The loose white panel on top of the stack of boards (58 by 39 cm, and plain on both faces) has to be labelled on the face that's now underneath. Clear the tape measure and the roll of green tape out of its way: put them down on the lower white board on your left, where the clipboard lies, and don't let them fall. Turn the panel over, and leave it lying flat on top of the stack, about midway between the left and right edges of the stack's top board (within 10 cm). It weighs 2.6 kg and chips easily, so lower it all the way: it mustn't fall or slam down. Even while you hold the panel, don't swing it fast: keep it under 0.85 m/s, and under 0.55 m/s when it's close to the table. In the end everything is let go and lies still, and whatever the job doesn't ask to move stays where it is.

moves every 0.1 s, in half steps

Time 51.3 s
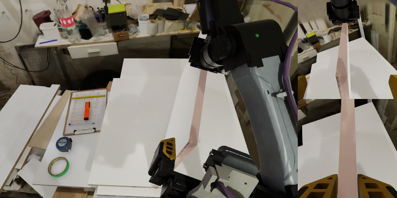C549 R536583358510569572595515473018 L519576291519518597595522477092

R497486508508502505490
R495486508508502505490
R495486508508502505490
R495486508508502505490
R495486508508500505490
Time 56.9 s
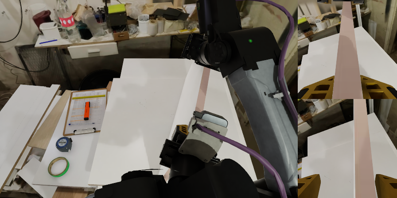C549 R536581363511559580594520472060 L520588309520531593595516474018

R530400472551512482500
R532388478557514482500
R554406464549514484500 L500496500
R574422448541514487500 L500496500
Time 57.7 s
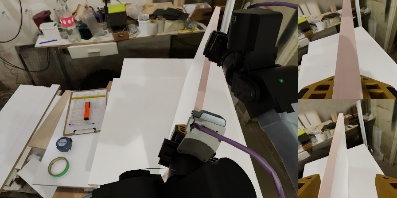C549 R551571356522531592594520471060 L518588309520532593595515474018

R577500430500498496500 L420494524494500472490
R567508435496492496500 L410498527492500467490
R564518437492488495500 L408500529491500465490
R552536444483484493500 L408504529493500464490
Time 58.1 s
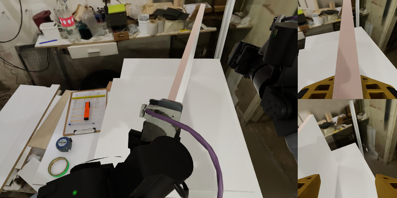C549 R565573348524533591593519469060 L505588314526534590596500473017

R541546451477480492500 L412508526494500466490
R533554456471476492500 L414508526494498466490
R523566458465474492500 L416514526494498466490
R515572459463474493500 L416518526494498466490
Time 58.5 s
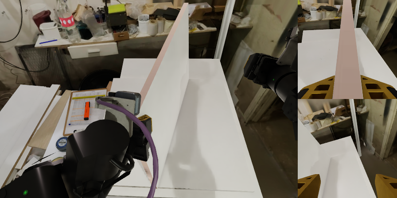C549 R574579345519540589595513473060 L491589318532535588595483473018

R509574463461474493500 L414522526493498464490
R508580467459476493500 L416528526493498464490
R510584471458476495500 L418532526493498464490
R512586473458478495500 L422534526494498466490
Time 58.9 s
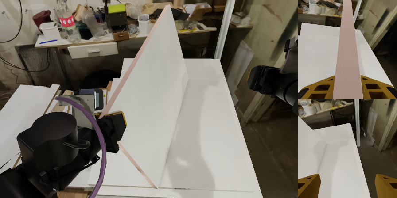C549 R578588344513552584598506480060 L477593323537535586590465475018

R510576471462480497500 L424536526496498466490
R506562470466482496500 L426538525496498468490
R502552470470482496500 L428538527498500468490
R498536472476486498500 L430538529500500470490
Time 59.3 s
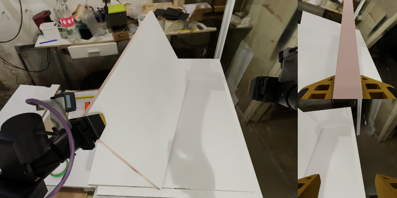C549 R581596343510562578599502486060 L466599325541535584584449480018

R494520472484490499500 L430538531502500472490
R490506475488494501500 L432536531504500472490
R490500475492496503500 L434536535508500473490
R490500475492496503500 L434534537510500475490
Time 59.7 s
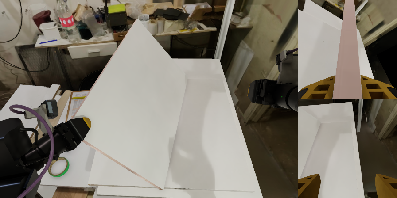C549 R581598342508565575599501488060 L453611328548534581572431487018

R492500476492496503500 L434532537512498475490
R492498478494498502500 L436530535514498477490
R495496482 L438528533517498479490
R495498486 L440526532519498483490
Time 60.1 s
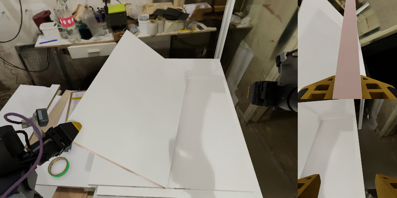C549 R581599341507567574599501490060 L444623332553531579556417495018

R497496490 L442526532519498485490
R498492494 L444526530521498486490
R500490496 L444526530523496490490
R500490496 L448526528525496492490
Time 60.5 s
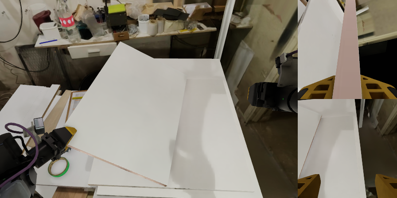C549 R580599340506568573599502490060 L437635335558526577539408502018

R500492498 L450526526526496494490
R500494500 L452522526528496496490
L452522524528494498490
L454522523528494500490
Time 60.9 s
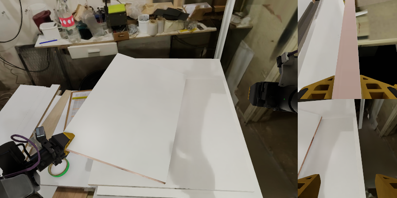C549 R580598339507567574599501490060 L431649337561521576522403509019

L461506519530494506490
L463508517531492508490
L463512515530490506490
L465518515527490508490
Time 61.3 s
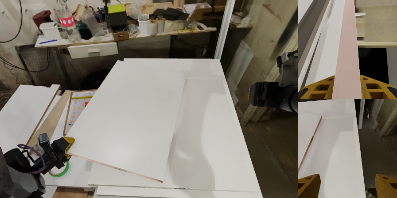C549 R580598339507567574599501490060 L428660339564515576509401512018

L467518512523490506490
L467510512521490513490
L465508515521490517490
L471498512519490517490
